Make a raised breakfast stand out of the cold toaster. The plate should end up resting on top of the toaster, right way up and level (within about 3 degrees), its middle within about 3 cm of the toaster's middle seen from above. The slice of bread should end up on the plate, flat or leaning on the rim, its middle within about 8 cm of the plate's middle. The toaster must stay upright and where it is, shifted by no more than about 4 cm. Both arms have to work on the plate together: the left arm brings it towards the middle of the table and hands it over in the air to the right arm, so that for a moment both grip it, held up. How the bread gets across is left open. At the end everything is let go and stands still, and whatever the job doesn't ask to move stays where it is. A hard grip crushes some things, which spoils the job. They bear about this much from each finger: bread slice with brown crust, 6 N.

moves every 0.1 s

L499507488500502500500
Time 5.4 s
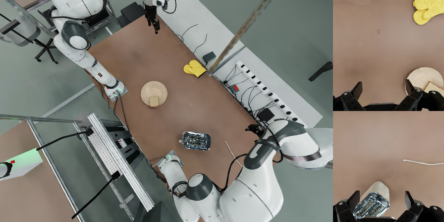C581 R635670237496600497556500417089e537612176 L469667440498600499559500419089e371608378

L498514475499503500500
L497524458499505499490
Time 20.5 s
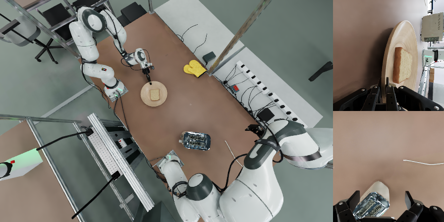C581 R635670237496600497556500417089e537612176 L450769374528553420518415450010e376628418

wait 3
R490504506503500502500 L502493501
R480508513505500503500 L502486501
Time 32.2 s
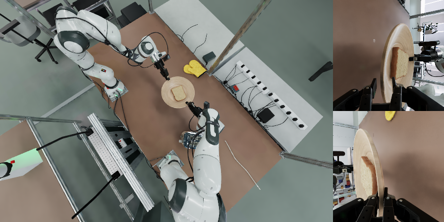C581 R540713305450555567533583455010e522609178 L499709359551550430530413460035e373608372

R519499449501499501491 L472482533503499501500
R524497436 L473486528503499502500
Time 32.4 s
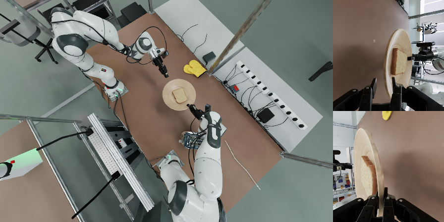C581 R543714298449556566532583455010e521608175 L496706364551550430530413460035e371608368

R527495427503499501491 L477490523503499502500
R527495423504499500491 L484497514503499501500
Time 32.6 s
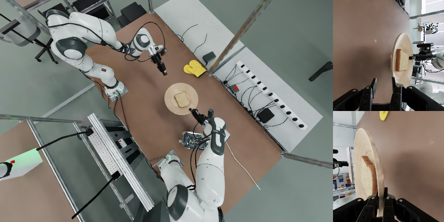C581 R548714288449555566532583455010e520607171 L493703367551551431531414459035e369607363

R526495423504499500491 L489502508
R525496424504499500491 L493506503
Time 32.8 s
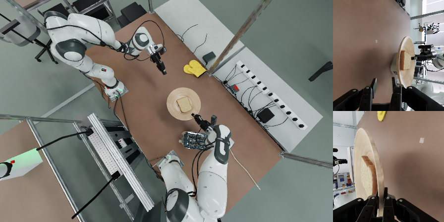C581 R553714276449555566531584455010e518607165 L492703368551552432531415458035e368607361

R524496426504499500491 L495506502
R524497427504499500491 L496506503
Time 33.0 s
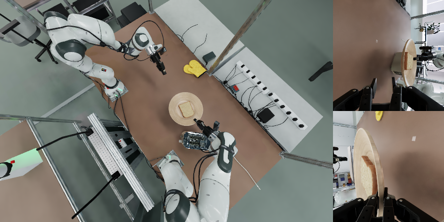C581 R557714265448554566531584455010e516607161 L492703367551552432531415458035e368607361

R525497428504499500491 L496505503
R525498429504500499491 L497505503
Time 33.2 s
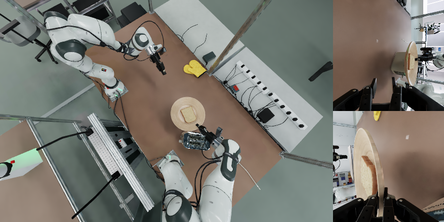C581 R561714254448554566531584456010e515607158 L491704368551552432532415458035e368607361

R526499430504500499491 L498503502
R526500430504500499491
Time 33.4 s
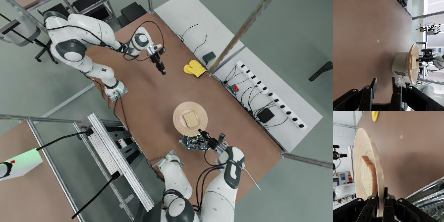C581 R566714243448554567530584456010e515607156 L491704368551552432532415459035e368607361

R526501430504499499491
R526503431504499499491
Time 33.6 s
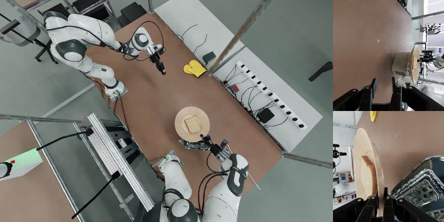C581 R569715232448553567530585456010e515607154 L491704368551553432532415458035e368607361

R528504432504499499491
R530506433503499500491
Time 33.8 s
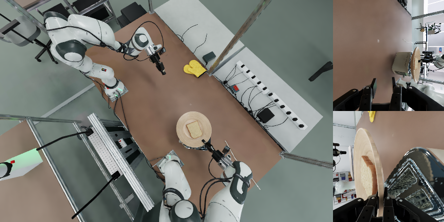C581 R573715221449553568531585457010e515607153 L491704368551553432532415458035e368607361

R533509433
R532512439502498501491
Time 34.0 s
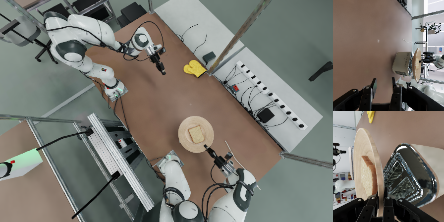C581 R576715211450553569531585457010e516607152 L491704368551553432532415457035e368607360

R531514444502497501491
R526514456502497501491
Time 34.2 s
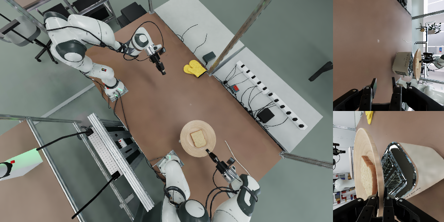C581 R580716203451553569531585457010e520607153 L491704368551553432532415457035e368607360

R521513465502496502491
R514510479502496502491
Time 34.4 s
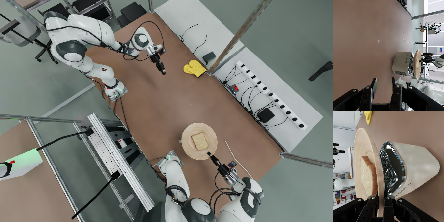C581 R583718198450553569531585457010e524607154 L491704368551553432532415457035e368607360

R509507488502496501491
R506505494502497501491
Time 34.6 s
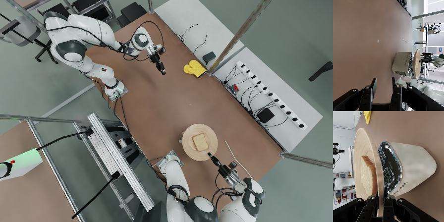C581 R584719197450553569530585457010e526608155 L491704368551553432531415458035e368607360

R504503496502497501491
R503502497502497501491
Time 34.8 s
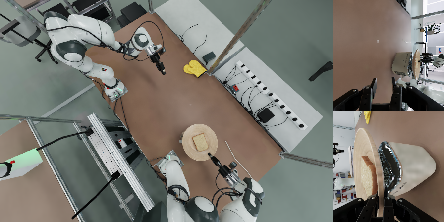C581 R584719197450553569530585457010e527608155 L491704368551552432531415458035e368607360

R503502497502497500491
R503503496
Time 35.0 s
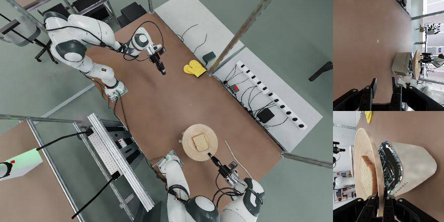C581 R584718196449552569531585458010e527608156 L491704368551552432531415458035e368607360

R503504497
R501503498
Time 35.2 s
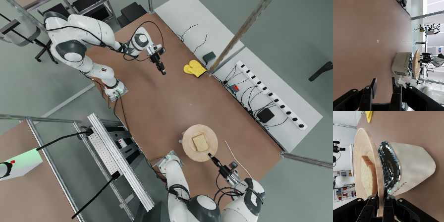C581 R584719195448551568531586459010e529608156 L491704368551552432531415458035e368607360

hold
hold
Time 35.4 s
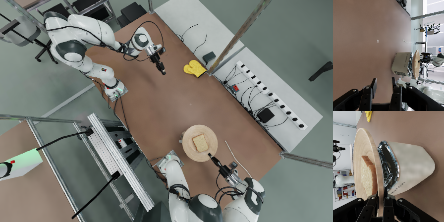C581 R585720195448551568531586459010e530608157 L491704368551552432531415458035e368607360

R499498502
R499498501
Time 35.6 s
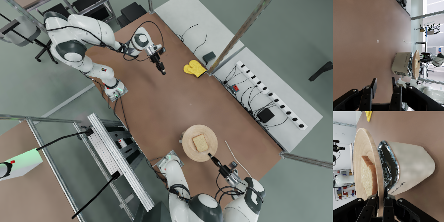C581 R585720195447551568531586459010e530608157 L491704368551552432531415458035e368607360

R500498501
R500498501
R500498501
R499498501
R499498501
R499498501
R499498501
R499498501
R499498501
R499498501
hold
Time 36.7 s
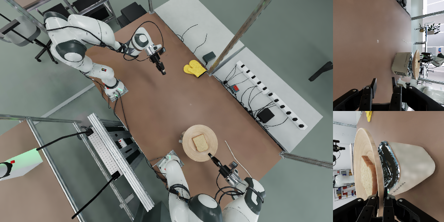C581 R585719196448552568532586460010e530608157 L491704368551552432531415458035e368607360

hold
hold
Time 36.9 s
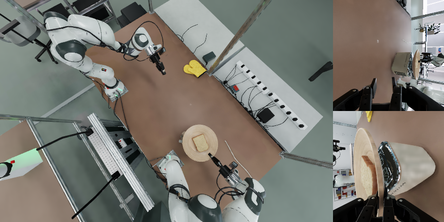C581 R585719196448552568532586460010e530608157 L491704368551552432531415458035e368607360

hold
hold
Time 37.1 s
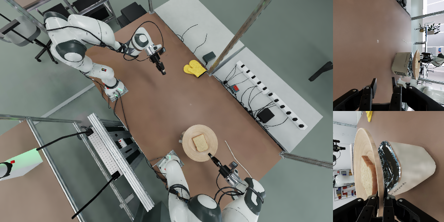C581 R584719196448551568532586460010e529608157 L491704368551552432531415458035e368607360

hold
hold
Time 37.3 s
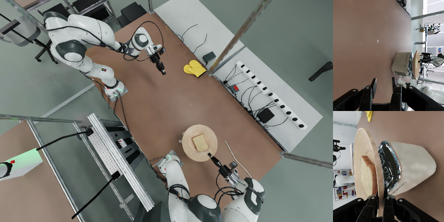C581 R584719196448551568532586460010e529608156 L491704368551552432531415458035e368607360

hold
hold
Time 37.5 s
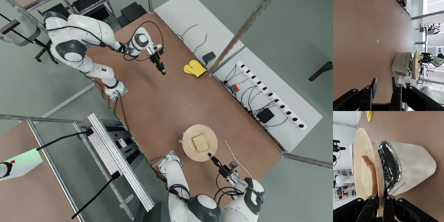C581 R584719196448551568531586459010e529608156 L491704368551552432531415458035e368607360

R501503501
R501506501499500499491
R500508502
R500510502499500498491
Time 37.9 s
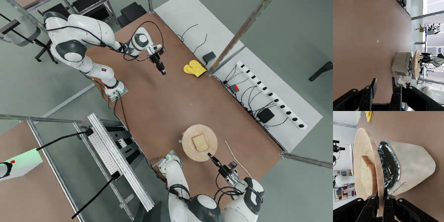C581 R584720196448552568531586459010e529608156 L491704368551552432531415458035e368607360

R500512503
R500511504
